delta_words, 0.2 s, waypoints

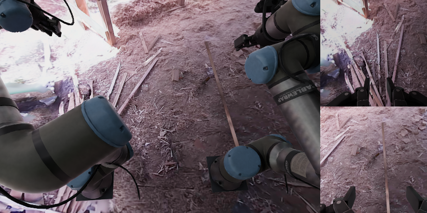R 329 515 553, -2 88 48, 100 0 5, 88. L -426 490 624, 5 92 39, 99 1 -14, 34. Camera 1114, -1 87 50, 100 2 0

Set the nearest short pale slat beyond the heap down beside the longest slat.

L left 7 down 23 away 86 tipnear 2 cw 4 close 1
